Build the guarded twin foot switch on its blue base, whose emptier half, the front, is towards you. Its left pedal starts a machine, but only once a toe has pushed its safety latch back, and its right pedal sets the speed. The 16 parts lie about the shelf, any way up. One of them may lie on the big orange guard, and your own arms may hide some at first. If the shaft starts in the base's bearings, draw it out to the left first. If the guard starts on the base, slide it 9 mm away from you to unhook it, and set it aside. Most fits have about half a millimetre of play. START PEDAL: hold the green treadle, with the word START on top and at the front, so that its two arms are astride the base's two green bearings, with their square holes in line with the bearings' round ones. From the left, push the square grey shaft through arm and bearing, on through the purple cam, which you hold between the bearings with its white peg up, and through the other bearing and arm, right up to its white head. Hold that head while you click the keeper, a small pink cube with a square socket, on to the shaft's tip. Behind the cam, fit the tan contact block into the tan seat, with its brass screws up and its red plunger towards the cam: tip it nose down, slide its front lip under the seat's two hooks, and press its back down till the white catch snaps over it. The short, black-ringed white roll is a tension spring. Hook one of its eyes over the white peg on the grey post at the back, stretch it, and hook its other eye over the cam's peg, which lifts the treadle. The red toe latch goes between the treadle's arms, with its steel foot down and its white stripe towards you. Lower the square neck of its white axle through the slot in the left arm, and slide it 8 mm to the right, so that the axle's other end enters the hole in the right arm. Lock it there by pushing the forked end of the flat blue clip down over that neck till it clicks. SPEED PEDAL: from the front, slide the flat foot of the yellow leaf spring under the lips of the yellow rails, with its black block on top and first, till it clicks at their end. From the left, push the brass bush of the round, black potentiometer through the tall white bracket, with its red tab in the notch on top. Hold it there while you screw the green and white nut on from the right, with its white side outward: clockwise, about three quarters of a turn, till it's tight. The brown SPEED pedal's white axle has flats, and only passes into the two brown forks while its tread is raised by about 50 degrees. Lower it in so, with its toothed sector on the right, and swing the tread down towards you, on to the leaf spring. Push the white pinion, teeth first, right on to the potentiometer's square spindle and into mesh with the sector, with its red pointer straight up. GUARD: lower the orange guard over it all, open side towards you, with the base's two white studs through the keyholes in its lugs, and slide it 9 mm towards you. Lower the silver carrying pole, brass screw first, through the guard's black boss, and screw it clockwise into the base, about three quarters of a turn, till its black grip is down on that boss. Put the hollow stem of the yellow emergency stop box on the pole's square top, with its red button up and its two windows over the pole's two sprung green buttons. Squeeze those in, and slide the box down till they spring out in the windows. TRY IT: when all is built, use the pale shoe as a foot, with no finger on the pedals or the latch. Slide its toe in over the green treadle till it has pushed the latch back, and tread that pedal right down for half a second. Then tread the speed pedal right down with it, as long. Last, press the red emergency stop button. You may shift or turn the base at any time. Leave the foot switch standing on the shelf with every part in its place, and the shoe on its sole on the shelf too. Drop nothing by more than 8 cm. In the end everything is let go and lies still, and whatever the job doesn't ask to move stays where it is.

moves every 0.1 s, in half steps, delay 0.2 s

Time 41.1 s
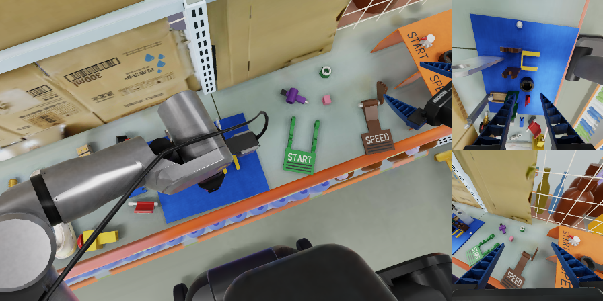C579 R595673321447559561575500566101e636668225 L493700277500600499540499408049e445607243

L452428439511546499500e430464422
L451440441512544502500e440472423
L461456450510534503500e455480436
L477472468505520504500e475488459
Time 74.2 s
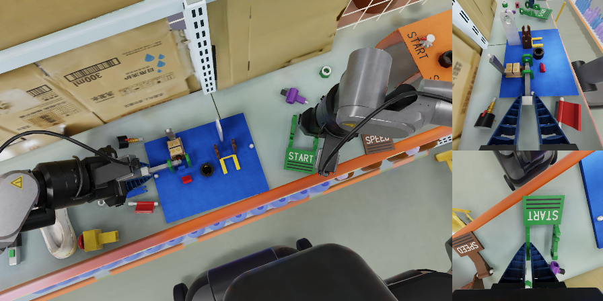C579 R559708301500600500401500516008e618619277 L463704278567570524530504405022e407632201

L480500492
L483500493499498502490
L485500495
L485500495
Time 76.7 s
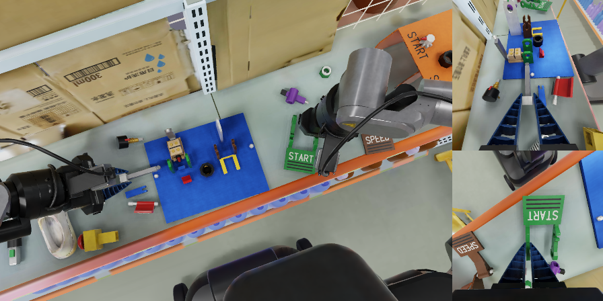C579 R559708301500600500401500516008e618619277 L452703275565571529531510405022e406629195

L503502497
hold
hold
hold
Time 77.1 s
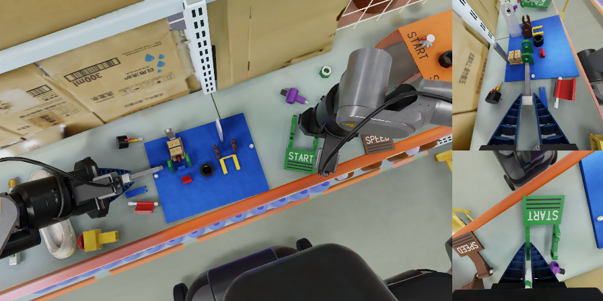C579 R559708301500600500401500516008e617618278 L453704274563570534530518406022e406628191

R473484494501498503493e489496507
R411448470503488509493e461486523
R350410436508474515493e430468537
R342392411510466514493e411454537
R376402407512466508493e413448525
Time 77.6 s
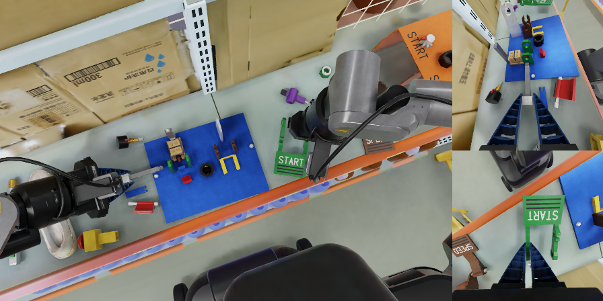C579 R544699295495600501401495510008e611615280 L453704274563570534530518406022e406628191

R429436434511476504493e439460512
R471472472506488502493e474482504
R494494494
hold
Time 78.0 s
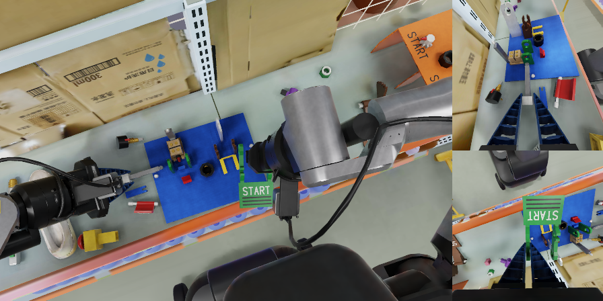C579 R528686282491599506401491493008e599609284 L453704274563570534530518406022e406628191

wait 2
R489502503e488502505
R460508506502494501493e462506513
R424520508503488503493e430512522
R394530504505482506493e404516524
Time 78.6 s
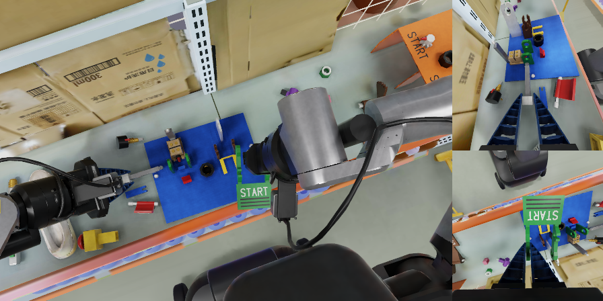C579 R524686282490599506401491491008e594609286 L453704274563570534530518406022e406628191

R380538500507480504493e387522519
R379544491508478502493e381526511
R388544482508480502493e391526501
R412536481506484502493e412520493
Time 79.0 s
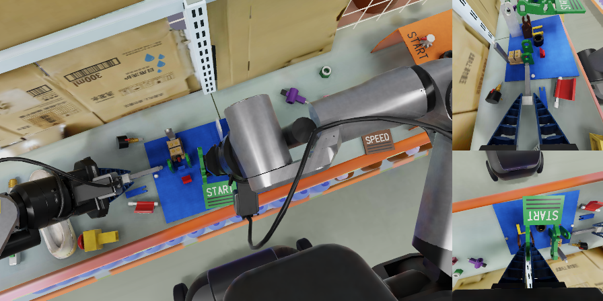C579 R504692283486599509403488479008e578612289 L453704274563570534530518406021e406628191

R446524485504490501493e445512493
R477510495e478506497
R494502500
hold
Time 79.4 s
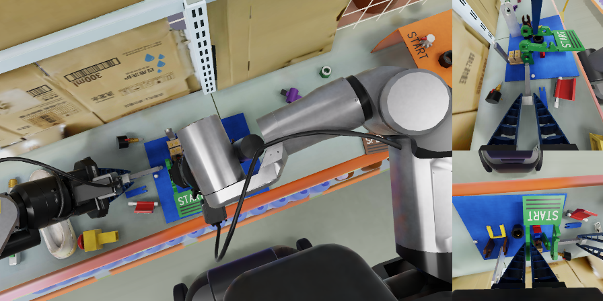C579 R489698280484598511406488469008e563616289 L453704274563570534530518406021e406628191

hold
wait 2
R497500503
R499506504
R500510500e497488497
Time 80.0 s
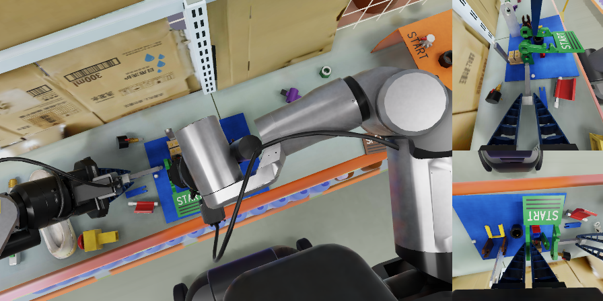C579 R489698280484598511406488469008e562616289 L453704274563570534530518406021e406628191

R499510497e493486496
R496504499
R494504498501500496493
R498508499502500492493
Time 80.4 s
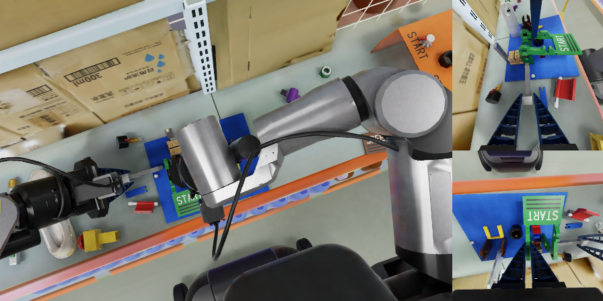C579 R488700280484598511406488469008e561615288 L453704274563570534530518406021e406628191

R500508500504500487493
R502506501505500483493e456480480
R500506500504498489493e467480484
R499506504
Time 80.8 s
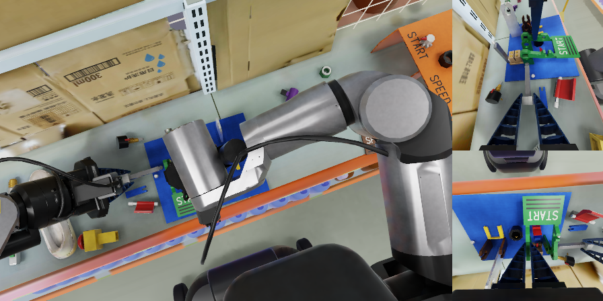C579 R488701280492599513405497470008e556614286 L453704274563570534530518406021e406628191

R499510502
R500510500
R502510501
R503510499501502498493
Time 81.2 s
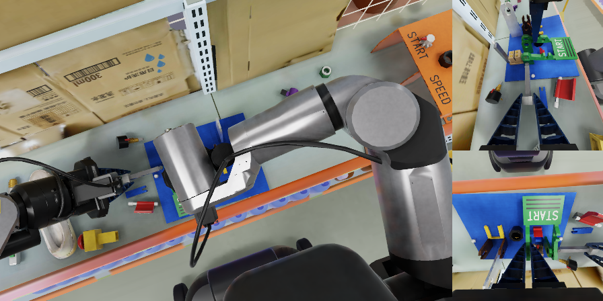C579 R488702280494599514405499469008e553613285 L453704274563570534530518406021e406628191

R501512498e489496495
R500512500
R501504503
hold
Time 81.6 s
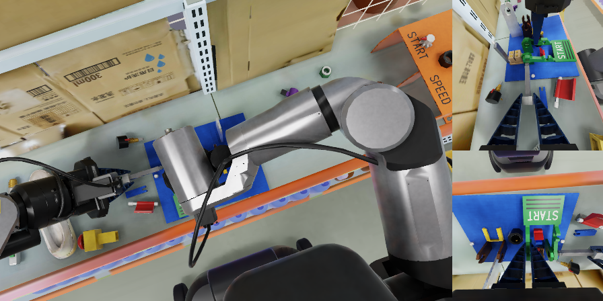C579 R488705280495599514405499469008e552613285 L453704274563570534530518406021e406628191

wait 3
L500500500499500497490
L504500501
L508500502
L510500503
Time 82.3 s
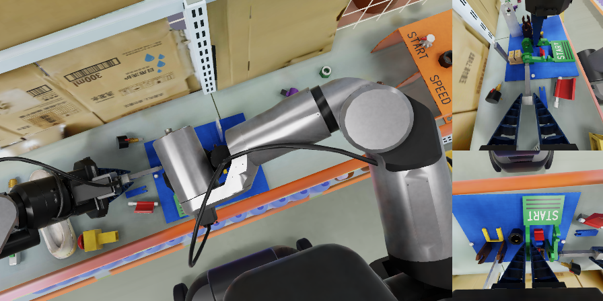C579 R488705280495599515405500469008e552613284 L453704274563570534530517406021e406628191

L511500504
L511500504
L510500503
L510498503
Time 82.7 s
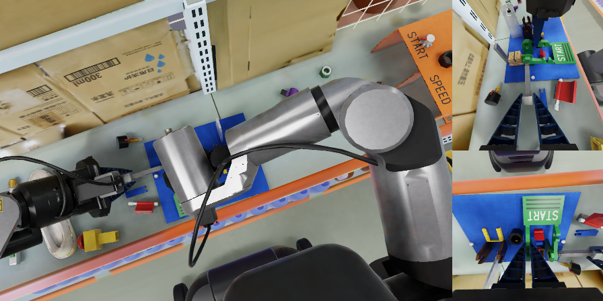C579 R488705280495599515405499469008e552613284 L454704275563570533531517406021e406628192

L511498504
L513498504
L513500504
L515500505
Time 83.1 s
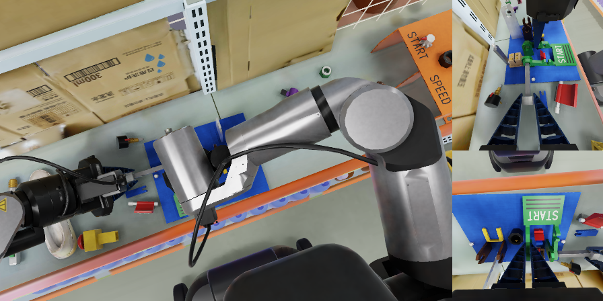C579 R488705280495599515405499469008e552613284 L455704275563570534531517406021e406628192

L515498505
L516496503
L516494503
L514494502
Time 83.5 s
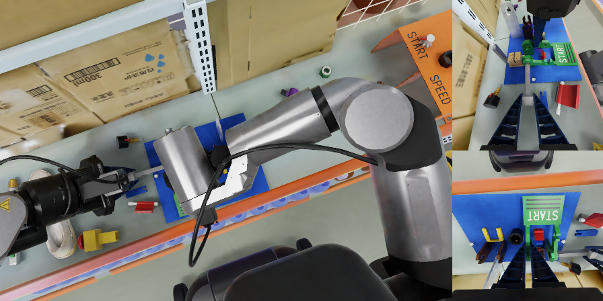C579 R488705280495599515405499469008e552613284 L455704275562571534531517407020e406628192

L514494502
L514494502
L514494502
L514494502
L514494502
L514494502
L514494502
L514494502
L514494502
L514494502
L510494501
L506494500500500500490
L504494499499500502490
L500494500501500504490
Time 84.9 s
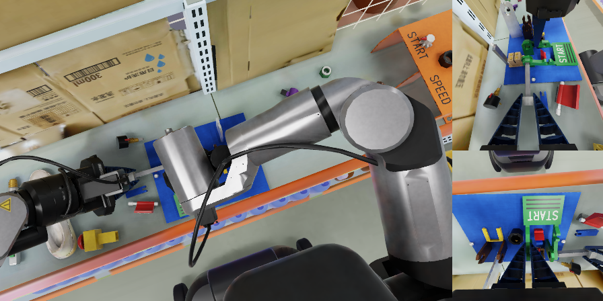C579 R488705280495599515405500469008e552613284 L456704275562571534531517407020e406628192

L498496499
L494496498499500502490
L492496498499500504490
L492498498499498504490
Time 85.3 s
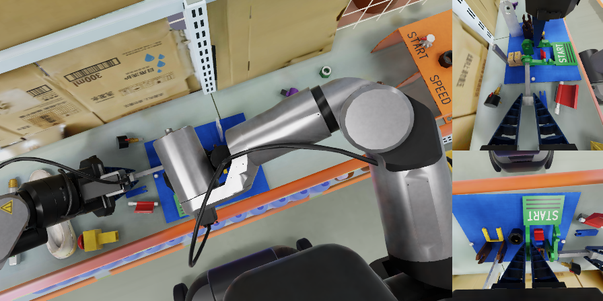C579 R488705280495599515405499469008e552613284 L455704275560572534531518407020e406627192

L492498498499498504490
L492498498
L496498501
hold
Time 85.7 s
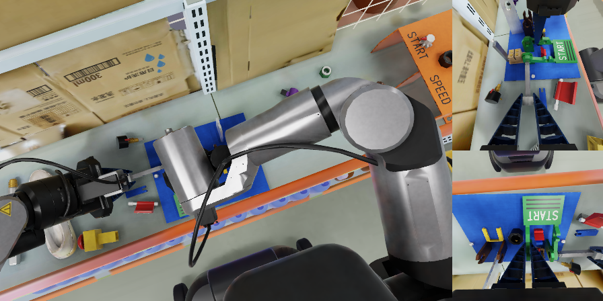C579 R488705280495599515405499469008e552613284 L453704274558574534532517407020e406626191

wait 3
L500500500500502500490
L498502499500504500490
L502502501
L507500504
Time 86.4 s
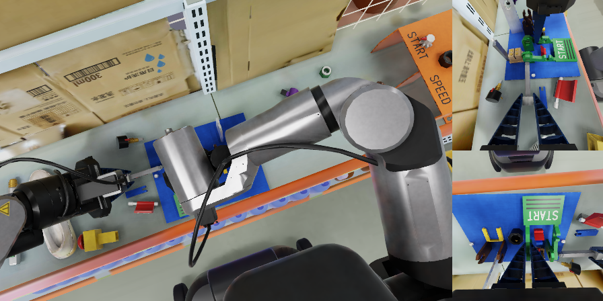C579 R488705280495599515405499469008e552613284 L453704274558574533531518406020e406626191

L509498505
L510500503
L510500503
L508500502
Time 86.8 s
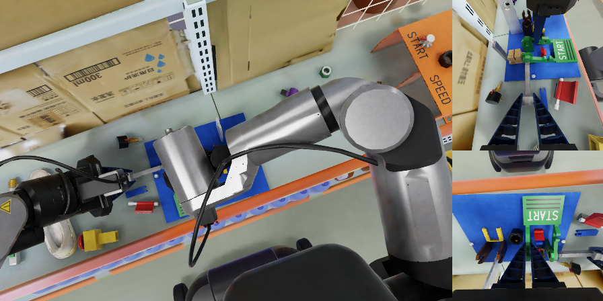C579 R488705280495599515405499469008e552613284 L454704275558574533531517406020e406626192

L510500503
L510500503
L510500503
L511500504
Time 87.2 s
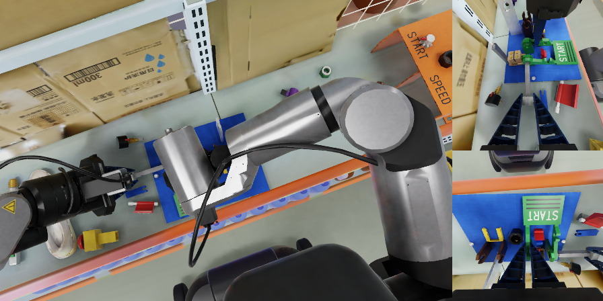C579 R488705280495599515405500469008e552613284 L455704275558574533531518406020e406626193

L513498504
L511498504
L508498502
L504498501
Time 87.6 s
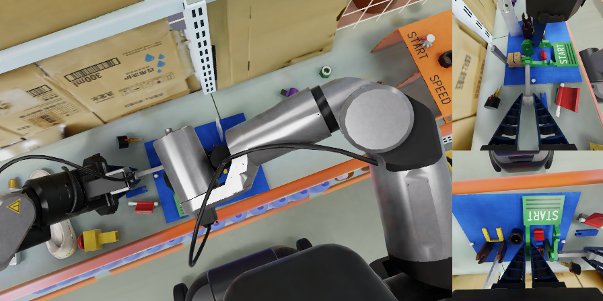C579 R488705280495599515405500469008e552613284 L457704276558574533531517406020e406626193

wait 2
R500500500501500498514 L504500501
R500500500501500498508 L504500501499500504490
R500496500500500500506
R500492500 L504498501
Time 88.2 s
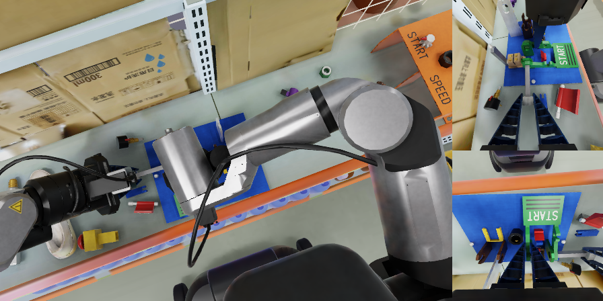C579 R488705280495599515405500469013e552613284 L457704276558575533531517406020e406626193

R500488500
R500488500
R500488500
R500490500
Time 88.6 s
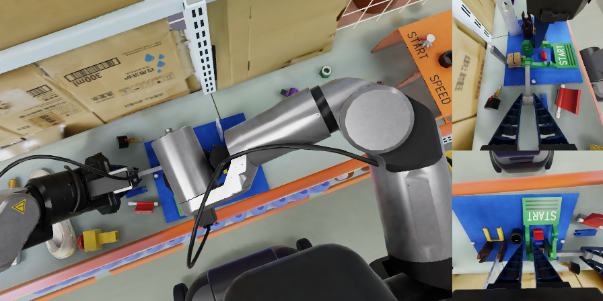C579 R488704280495599515405500470016e552612284 L457704276557576532530517406020e406626194

R500490500
R500488500
R500488500
R500488500
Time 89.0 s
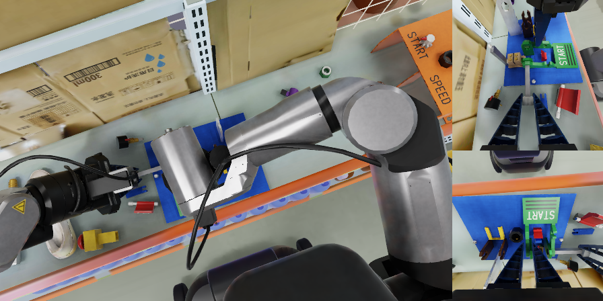C579 R488702279495599515405500470016e552611284 L457704276557576532530518406020e406626194

R502488501
R501492503
R499496502
hold
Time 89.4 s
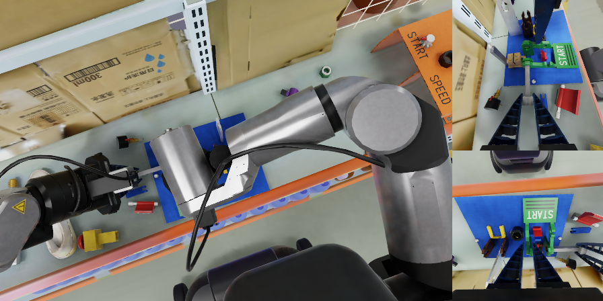C579 R488700279495599515405500470016e552610284 L457704276557576532530518406020e406626194

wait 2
R506496502496502501500e508500502
R519494500485508500500e527506513
R537490501472520502500e554514523
R550484501459528504500e581520528
R560474504451534508500e600524527
